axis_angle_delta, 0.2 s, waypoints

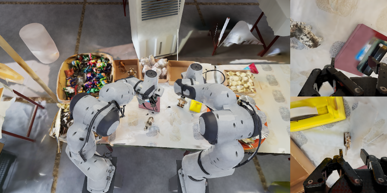R 501 -258 151, 0 0 -100, -88 48 1, 46. L 460 -7 120, 0 0 -100, 91 41 0, 76. Camera -147 1 1250, 50 2 -87, 5 -100 0

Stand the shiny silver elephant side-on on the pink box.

right position: 0.0 -0.1 -0.1; rotation: -0.03 0.10 0.99 0.6
left position: -7.0 -0.3 1.0; rotation: 0.01 -0.02 1.00 18.5; gripper: 7.6
